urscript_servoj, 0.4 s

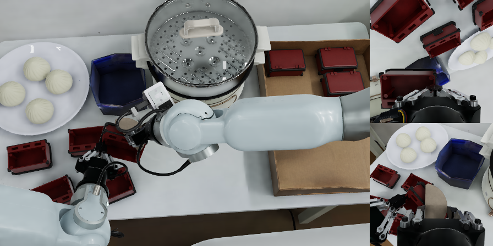R joints 23 65 -74 105 129 -21 46, 459 107 193, 33 41 -85, 54 -82 -19, 45. L joints -31 -45 118 -126 96 17 73, 452 192 164, 84 -1 -54, 22 92 32, 3. Camera 91 18 1094, 39 -3 -92, -8 -100 0
servoj([0.3999, 1.1310, -1.2895, 1.8289, 2.2485, -0.3702, 0.8100]) # right
rq_move(127) # right
servoj([-0.5423, -0.7923, 2.0544, -2.2046, 1.6775, 0.2891, 1.2710]) # left
rq_move(247) # left

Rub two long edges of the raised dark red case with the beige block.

servoj([0.4138, 1.2381, -1.2546, 1.7501, 2.2981, -0.3804, 0.8365]) # right
rq_move(255) # right
servoj([-0.5403, -0.7938, 2.0538, -2.2074, 1.6819, 0.2913, 1.2645]) # left
rq_move(255) # left
